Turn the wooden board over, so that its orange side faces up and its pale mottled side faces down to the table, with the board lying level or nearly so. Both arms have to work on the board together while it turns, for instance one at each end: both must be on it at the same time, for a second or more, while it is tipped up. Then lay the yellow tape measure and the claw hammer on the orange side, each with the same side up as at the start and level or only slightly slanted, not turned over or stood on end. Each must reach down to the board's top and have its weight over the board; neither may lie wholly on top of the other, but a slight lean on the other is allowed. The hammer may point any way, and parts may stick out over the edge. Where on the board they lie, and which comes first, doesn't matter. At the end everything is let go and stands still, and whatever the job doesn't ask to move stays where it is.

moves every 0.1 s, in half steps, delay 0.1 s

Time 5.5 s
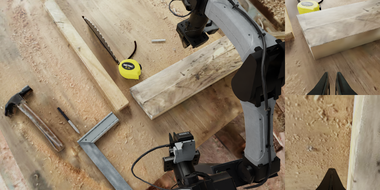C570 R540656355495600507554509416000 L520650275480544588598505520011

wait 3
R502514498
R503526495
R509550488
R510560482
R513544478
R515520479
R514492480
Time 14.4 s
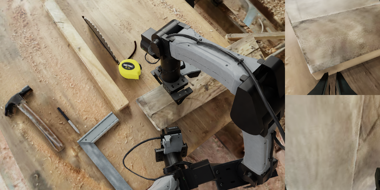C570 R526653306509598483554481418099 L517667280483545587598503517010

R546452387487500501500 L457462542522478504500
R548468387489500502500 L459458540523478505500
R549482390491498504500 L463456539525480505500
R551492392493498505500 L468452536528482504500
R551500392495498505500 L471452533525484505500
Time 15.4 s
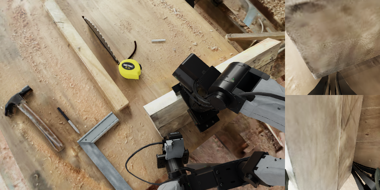C570 R537641286485597519554524419099 L518671275483551584598506516009

R550540418496498497500 L507454497522492501500
R548542426497498495500 L516454491521492498500
R546538434492494490500 L524450484520494494500
R547528442489492485500 L530460472514496491500
R540514455487492485500 L532464466512498492500
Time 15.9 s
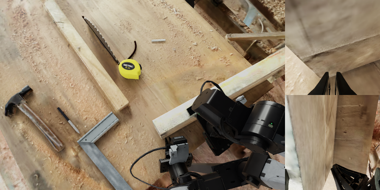C570 R544642275482596521556527422098 L520665270479546586598510519009

R500500500500500500500 L500500500500500500500
R500500500500500500500 L500500500
R499502504 L490502500499500506500
L493498496499500506500
R500502500 L502490490
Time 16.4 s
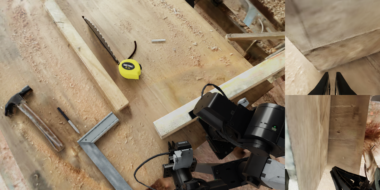C570 R545642274483597520557526422098 L521664269479546586598510519009

R503502496 L510480482
R506502489 L527456471504500493500
R510500484 L540438465507498487500
R511498486 L532450474507498485500
R513484488 L527456487510496482500
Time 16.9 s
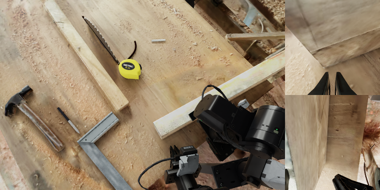C570 R545641272482596520557526422098 L524656264478546586598512518009

R512472490 L515460497509496486500
R513456505500502500500 L513466499509496488500
R509442524 L513474499508498489500
R520454549500502502500 L509480498508500493500
R533472566496500497500 L508484500507500495500
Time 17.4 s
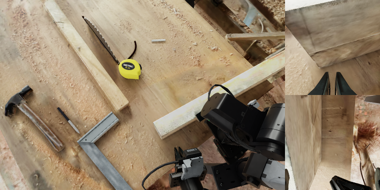C570 R550635274487598517553521418098 L525653264478545586598508521009

R538484571493496494500 L508484500507500495500
R538486573493490494500 L508484500505502495500
R539486576493488496500 L506488499505502497500
R541486578493488494500 L502492500
R528488553496486497500 L502494500
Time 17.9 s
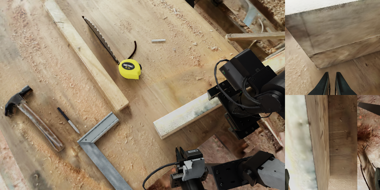C570 R559634287492599509551512415098 L525652264479543588598507520009

R526488552498488498500 L502496500
R530488553496490497500
R532488560497494495500
R528492551497494495500
R526490544500494498500
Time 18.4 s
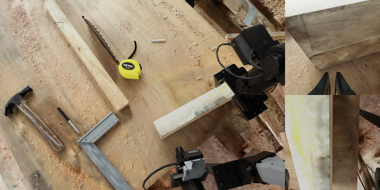C570 R565634297495600503553505415098 L526652264479543588598507520009

R518490532502494498500
R517490528
R515490528502496498500
R516492530501498496500
R517492528
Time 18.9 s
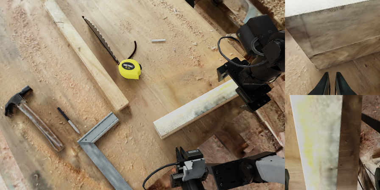C570 R567633301495600501554504416098 L526652264479543588598507520009

R519492528
R521492529503500496500
R519492526
R514494521
R513492517
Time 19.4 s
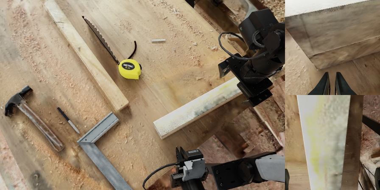C570 R569633303496600500554502416098 L526652264479543588598507520009

R511492515
R511492515
R511494515
R511492515
R510494512
R507498508
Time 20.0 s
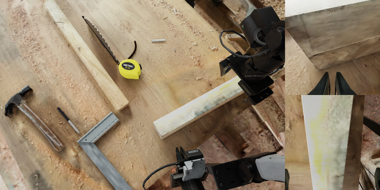C570 R569632305496600501554503416098 L526652264479543588598507520009

R505500503
hold
hold
hold
hold
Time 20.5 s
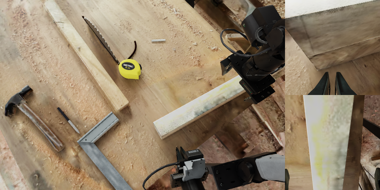C570 R570632305497600502555503416098 L526651264479543588598507520009

R496510501
R493518503
R492542500498502500500
R490564498496504499500
R494582489492506498500
R497586485492508498500
R497574483492506498500
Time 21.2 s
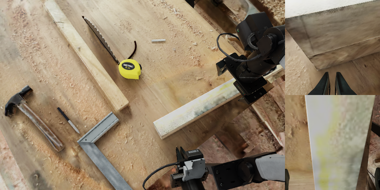C570 R569642308497600504553505415098 L526651264479543588598507520009

R498562481492506498500
R497542483494504499500
R497528483494504499500
R497518485496502499460
R497518487496502499460
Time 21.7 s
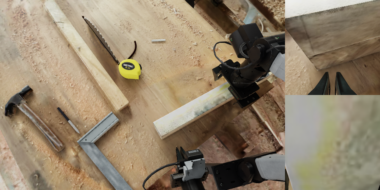C570 R570648307497600502552503414068 L526651264479543588598507520009

R497516485496502499460
R497516485496502499460
R493512492498502500460
R493512492498502500460
R493512492498502500460
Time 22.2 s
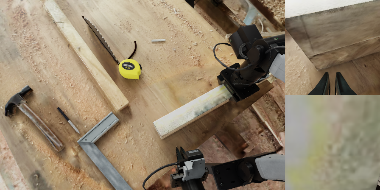C570 R570649306498600501551502414050 L526651264479543588598507520009

R493512492
R493512492
R493508492
R493506492
R493488492
R493470492
R491446496 L498500502
R490422500
R491412506505500503490 L494500507
R484406527517500508490 L491500514
R477410552528500512490 L483500525
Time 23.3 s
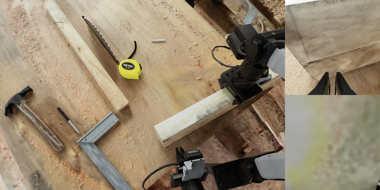C570 R571645303502600491551491414050 L526652264481543588598505519009

R473414560530500512490 L477502534
R468426565526498512490 L469502551
R461434571524498511490 L465500560499498506500
R454438582524498513490 L463500568498498508500
R453434590526498514490 L463500570498500510500
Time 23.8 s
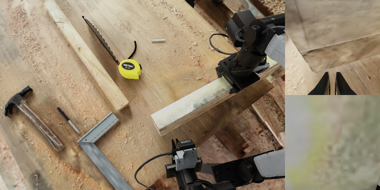C570 R566643314502600494552494415050 L521652274481543588598500521009

R449430596528498514490 L463502572497502514500
R447428595529498516490 L461504571497502516500
R448428593529498516490 L460506575495502515500
R448428591529498516490 L457506577495504515500
R448428591531498519490 L458506575495504515500
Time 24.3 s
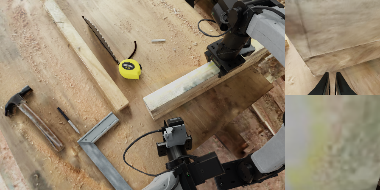C570 R561646328501600496553496415050 L515653288481543588598499522009

R449426587533498519490 L458506573495504515500
R453432578533498519490 L463508568493504513500
R454436574536496522490 L467510563493504513500
R459440559536498522490 L470508555494504511500
R462452557536498522490 L474506548494504509500
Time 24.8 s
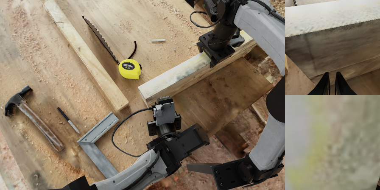C570 R556649338498600502554503416050 L508652304479542588598502522009

R469462543532498521490 L476508538494504507500
R476472526529498518490 L477506532495504505500
R479480522530498521490 L478506526495502505500
R479488520530498521490 L472504529497498505500
R482490517530496521490 L470504526499492504500
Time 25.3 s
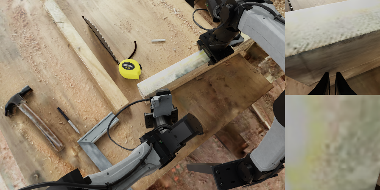C570 R556649338493599512552514416050 L508652306483544588598504517009

R483492511530494523490 L469504520501490504500
R486494507530494523490 L470502514503488505500
R487494503528492522490 L469504512503486505500
R487496501526490522490 L472504508503486505500
R488498500525488519490 L474506507505486505500
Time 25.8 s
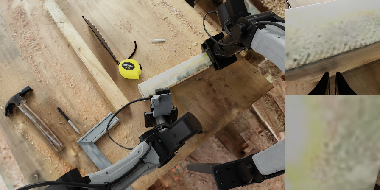C570 R558648336485595528548532418051 L508653306483545588599505516009

R485498503519488516490 L476504507505486503500
R485498501517486516490 L476506505505486503500
R486500499519486516490 L479506504505486503500
R486500499517486516490 L479506504505486503500
R485500501516484513490 L479506504505486505500
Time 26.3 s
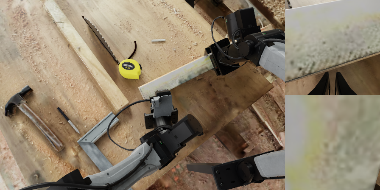C570 R559649335480590539545543422051 L508653305483545587598504517009

R484500501514484513490 L478506506505486505500
R483500503510484510490 L480506508507488506500
R482498507508484510490 L481504510507488504500
R480498506507484508490 L480504510507488506500
R480498506507484508490 L480504510507488506500
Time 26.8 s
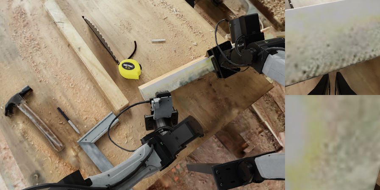C570 R559649334478588542544547423051 L508654304482546587598504518009

R480498506507484508490 L480504510507488506500
R480498506507484508490 L480504510505488505500
R482498507507484508490 L481504510505490505500
R482498507507484508490 L488504510504492503500
R482498507505484507490 L490502510502494502500
R482498507505484507490 L492502509
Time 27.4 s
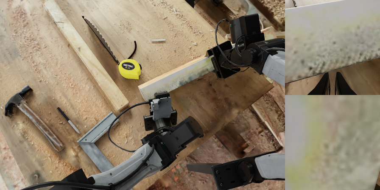C570 R559649334478588542543548423051 L506654304478543588597506522009

R482498507505484505490 L496500507
R482498507505484505490 L496498507
R483498505505484505490 L499498506
R483498505505484505490 L501496506
R483498505505484505490 L501496504
